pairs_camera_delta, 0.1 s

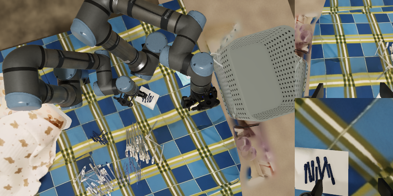R -65 -30 1451, 14 12 98, -90 -41 18, 88. L 223 36 1080, 13 50 86, -95 30 -3, 88. Camera 1493, 0 -5 -100

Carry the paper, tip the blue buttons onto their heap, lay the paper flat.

R: position x=-2 y=-9 z=+9 rotation rx=+0.5 ry=-0.2 rz=+1.2
